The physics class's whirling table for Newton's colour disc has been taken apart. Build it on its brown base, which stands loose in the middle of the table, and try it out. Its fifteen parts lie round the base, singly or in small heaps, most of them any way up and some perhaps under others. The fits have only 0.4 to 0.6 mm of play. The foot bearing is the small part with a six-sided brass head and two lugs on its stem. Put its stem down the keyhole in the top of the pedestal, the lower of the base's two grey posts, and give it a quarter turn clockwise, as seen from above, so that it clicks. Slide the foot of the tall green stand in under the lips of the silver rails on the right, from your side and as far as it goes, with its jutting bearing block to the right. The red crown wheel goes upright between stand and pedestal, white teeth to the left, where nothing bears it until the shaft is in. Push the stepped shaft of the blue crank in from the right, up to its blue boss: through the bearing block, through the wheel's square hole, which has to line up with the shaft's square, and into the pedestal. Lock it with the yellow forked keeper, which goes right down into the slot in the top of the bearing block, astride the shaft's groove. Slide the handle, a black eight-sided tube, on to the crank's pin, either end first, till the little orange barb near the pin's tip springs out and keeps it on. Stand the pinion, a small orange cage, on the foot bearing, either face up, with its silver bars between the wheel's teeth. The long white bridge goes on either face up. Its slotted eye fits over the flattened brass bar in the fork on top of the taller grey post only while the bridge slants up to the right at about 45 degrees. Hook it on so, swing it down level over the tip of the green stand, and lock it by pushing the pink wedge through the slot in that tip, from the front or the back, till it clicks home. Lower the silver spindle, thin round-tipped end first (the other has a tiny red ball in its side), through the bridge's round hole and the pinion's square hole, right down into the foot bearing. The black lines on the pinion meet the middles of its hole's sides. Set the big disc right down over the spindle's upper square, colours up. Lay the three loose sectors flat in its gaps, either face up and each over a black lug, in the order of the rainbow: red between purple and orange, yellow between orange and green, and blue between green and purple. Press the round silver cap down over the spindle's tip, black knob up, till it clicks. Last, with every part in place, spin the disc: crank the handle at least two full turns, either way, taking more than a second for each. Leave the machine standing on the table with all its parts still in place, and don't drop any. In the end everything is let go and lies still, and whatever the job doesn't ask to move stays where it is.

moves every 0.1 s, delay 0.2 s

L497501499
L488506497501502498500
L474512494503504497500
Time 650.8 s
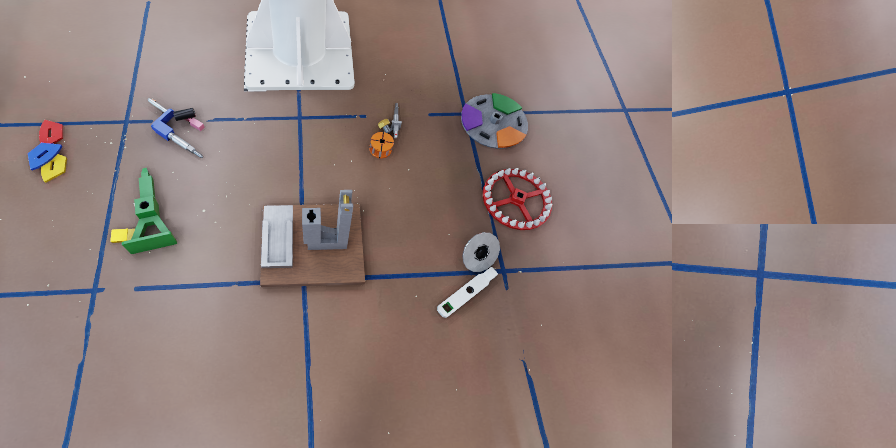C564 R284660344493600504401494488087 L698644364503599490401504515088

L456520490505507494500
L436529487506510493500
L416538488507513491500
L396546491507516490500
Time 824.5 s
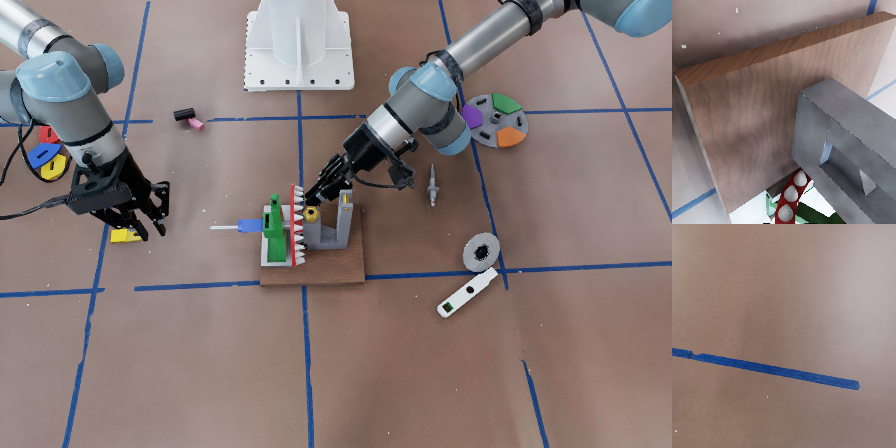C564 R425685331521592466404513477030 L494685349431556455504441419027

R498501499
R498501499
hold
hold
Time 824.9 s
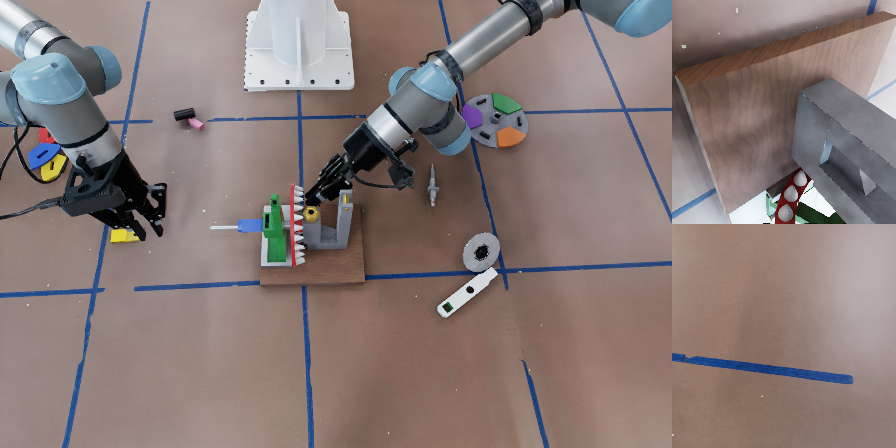C564 R424685331521592467403514479030 L494685349431556455504441419027

hold
hold
hold
hold
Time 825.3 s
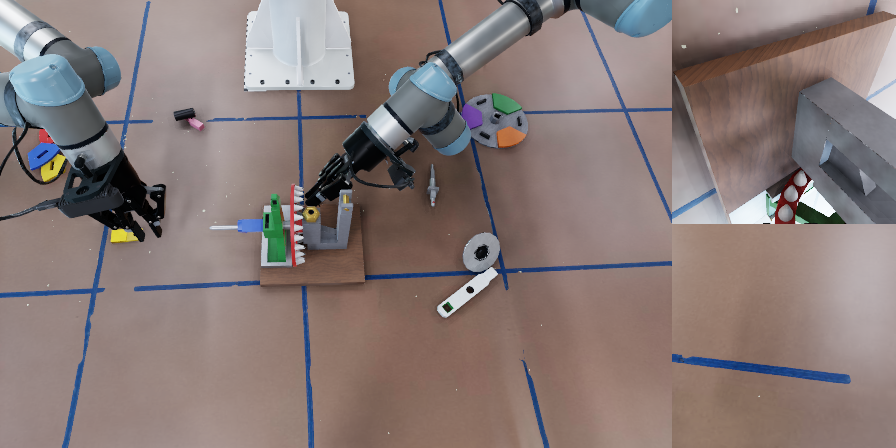C564 R423685330521592467403515480030 L494685349431556455504441419027

R498500500501503499500
R495500501504508497500
R490501501507514496500
R485502502510520494500
R479503502513526493500
R475503503515531491500
R472502504517536490500
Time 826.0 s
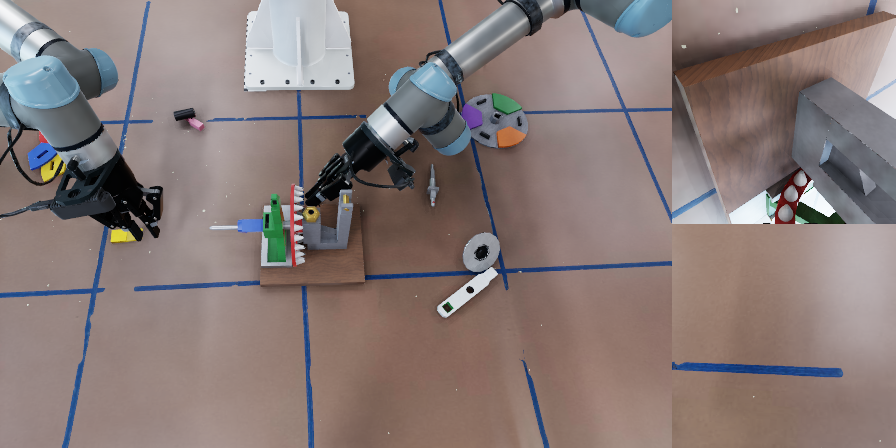C564 R421685331520593470402519493030 L494685349431556455504441419027

R470501505519540490500
R468500506520543490500
R467499506521546490500
R467497507522548490500
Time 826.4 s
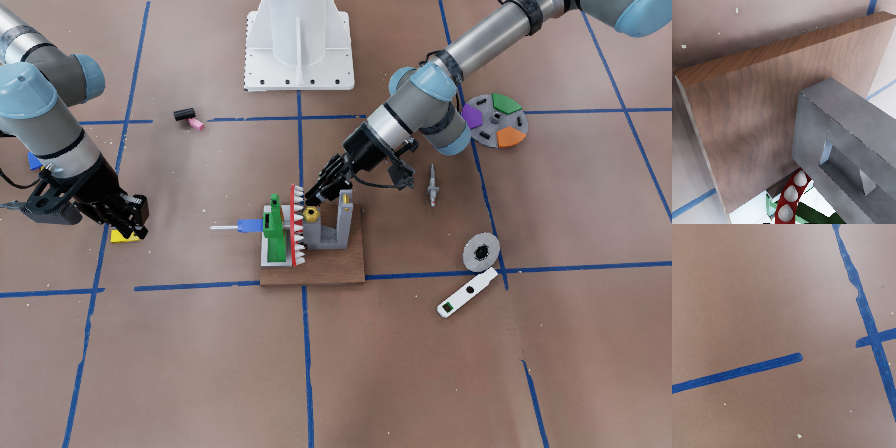C564 R415686331520595478407526525030 L494685349431556455504441419027

R467496508523549491500
R468495508523549491500
R469494508523549492500
R470493508522547493500
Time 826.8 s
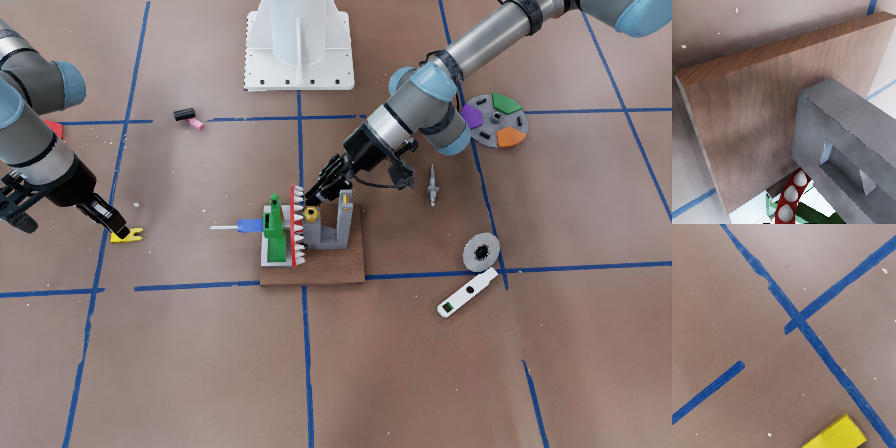C564 R407685333521597487427525564030 L494685349431556455504441419027

R472492508521544495500
R475492508519541496500
R478492508517537497500
R482493507515532497500
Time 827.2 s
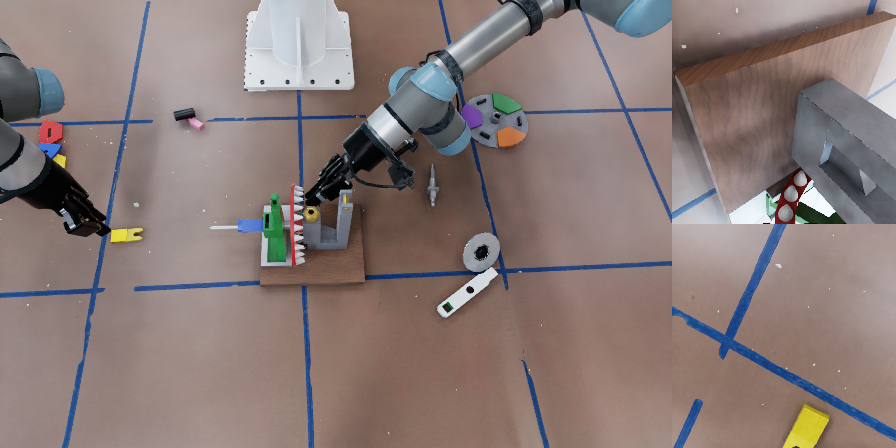C564 R400683335524597496458514590030 L494685349431556455504441419027

R485494505512525498500
R489496504509518499500
R493497503506512499500
R495499502504507500500
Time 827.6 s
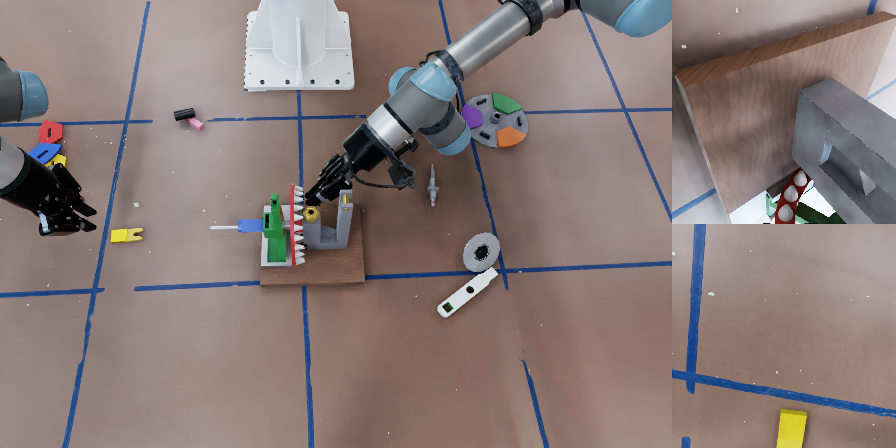C564 R396681336526597502484503599030 L494685349431556455504441419027

R497500501502504500500
R498500501
hold
hold
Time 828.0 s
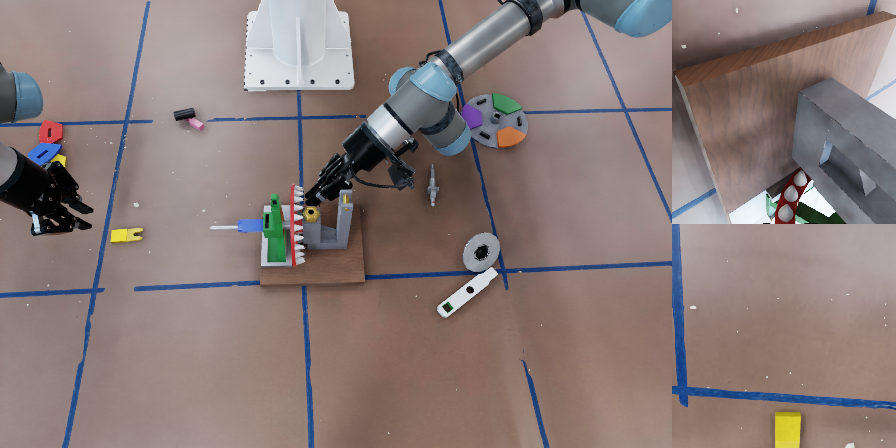C564 R395681336526597503488501599030 L494685349431556455504441419027

hold
hold
hold
hold
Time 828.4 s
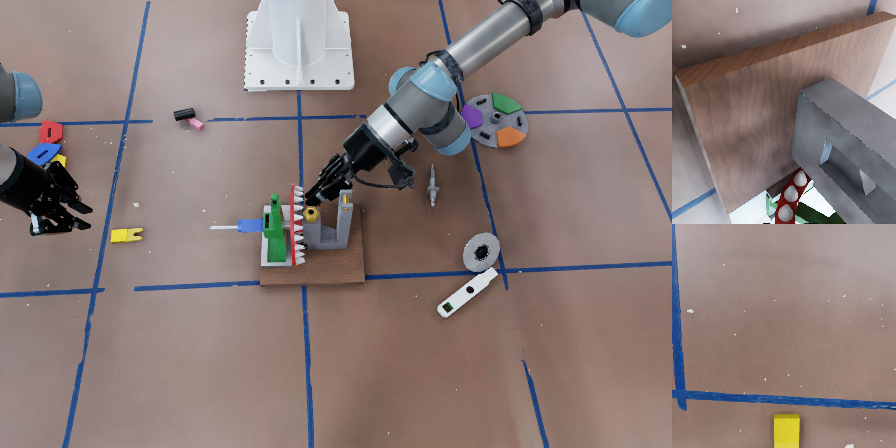C564 R395681337526597503489500599030 L494685349431556455504441419027

hold
R502505500500499500508
R504511500500499499508
R505517500500499499508
R506522500500499499508
R505520500
R505520500
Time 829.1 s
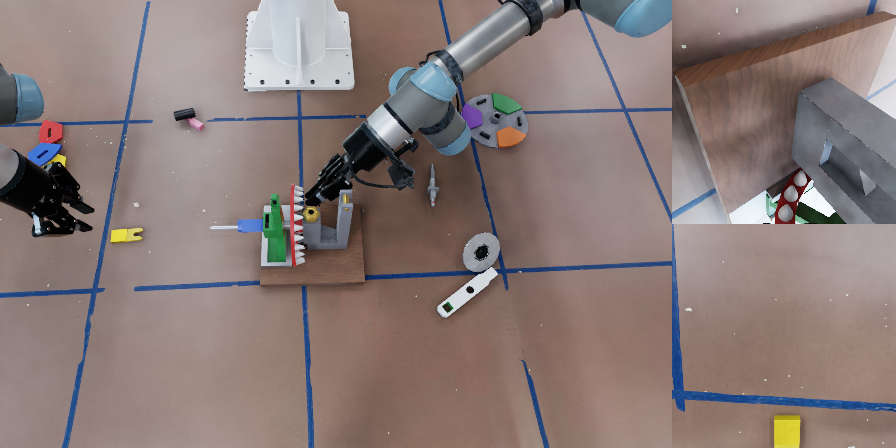C564 R396684337526596503488500599038 L494685349431556455504441419027

R506520500
R506520500
R506520501
R505519501
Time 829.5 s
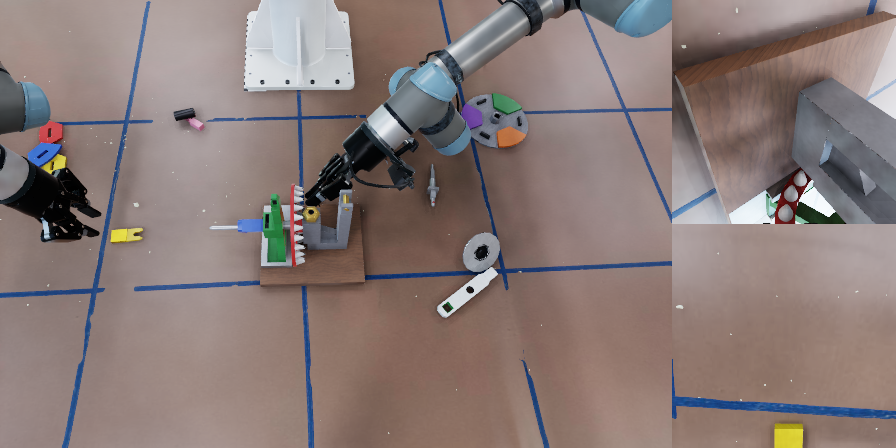C564 R397689336527596503488500599038 L494685349431556455504441419027

R504517501
R504515501
R504514500
R504513500
